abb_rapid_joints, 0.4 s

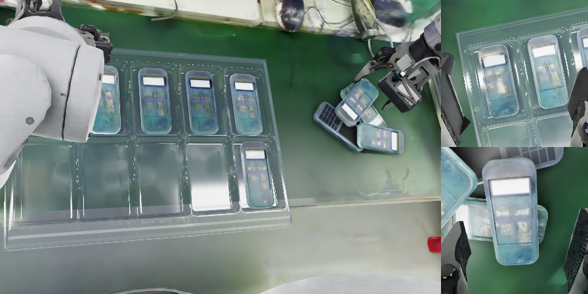R joints 27 -59 -78 -56 -88 -35 -59, 458 -383 92, -16 22 -96, 79 61 1, 74. L joints 58 -50 -60 -125 55 35 -76, 464 182 206, 67 -12 -73, -18 -98 0, 77. Camera 146 190 704, 29 -35 -89, -11 -94 33
T_ROB_R: MoveAbsJ [27.4,-58.7,-77.6,-56.3,-87.5,-34.6,-58.6], vmax, fine, tool0;
T_ROB_R: g_MoveTo 73.9;
T_ROB_L: MoveAbsJ [57.8,-49.8,-59.5,-124.5,55.2,34.8,-76.4], vmax, fine, tool0;
T_ROB_L: g_MoveTo 76.5;

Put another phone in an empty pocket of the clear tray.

T_ROB_R: MoveAbsJ [20.5,-60.6,-78.0,-46.0,-90.1,-30.1,-67.7], vmax, fine, tool0;
T_ROB_R: g_MoveTo 75.8;
T_ROB_L: g_MoveTo 75.8;
